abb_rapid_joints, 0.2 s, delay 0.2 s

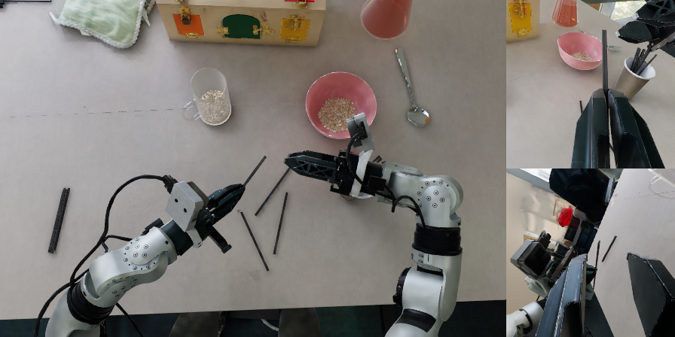R joints -56 -40 4 27 96 79 20, 331 -48 197, 23 97 -10, 37 -18 -91, 28. L joints -25 48 -6 -40 -84 47 15, 285 37 174, 65 -72 -23, -67 -69 26, 3. Camera 158 2 860, 23 2 -97, 4 -100 -1
T_ROB_R: MoveAbsJ [-55.9,-40.1,3.9,26.8,96.4,78.9,19.6], vmax, fine, tool0;
T_ROB_R: g_MoveTo 27.6;
T_ROB_L: MoveAbsJ [-25.4,47.9,-5.6,-40.4,-84.0,47.0,14.9], vmax, fine, tool0;
T_ROB_L: g_MoveTo 2.7;

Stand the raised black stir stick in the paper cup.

T_ROB_R: MoveAbsJ [-56.3,-40.3,4.1,26.7,96.7,78.9,19.9], vmax, fine, tool0;
T_ROB_R: g_MoveTo 28.5;
T_ROB_L: MoveAbsJ [-25.1,48.0,-5.4,-40.4,-84.6,46.6,14.9], vmax, fine, tool0;
T_ROB_L: g_MoveTo 0.0;
